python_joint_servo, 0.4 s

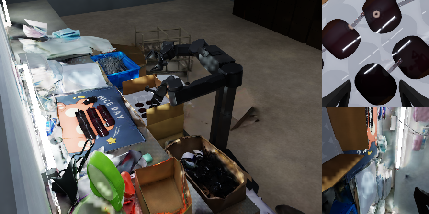R joints -49 62 34 -141 -27 31 80, 374 -238 237, 93 2 -37, 37 -1 93, 99. L joints 83 -5 -105 108 108 72 -33, 404 -66 18, 41 -18 -90, -51 -85 -6, 62. Camera 914 1482 1116, -28 -78 -56, -94 34 0
right.servo_j([-0.863, 1.080, 0.592, -2.454, -0.467, 0.534, 1.404])
right.gripper.move(0.099)
left.servo_j([1.455, -0.093, -1.840, 1.891, 1.880, 1.256, -0.569])
left.gripper.move(0.062)

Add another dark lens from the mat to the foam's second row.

right.servo_j([-0.874, 1.076, 0.593, -2.455, -0.478, 0.536, 1.414])
right.gripper.move(0.100)
left.servo_j([1.451, -0.079, -1.849, 1.892, 1.902, 1.255, -0.540])
left.gripper.move(0.072)
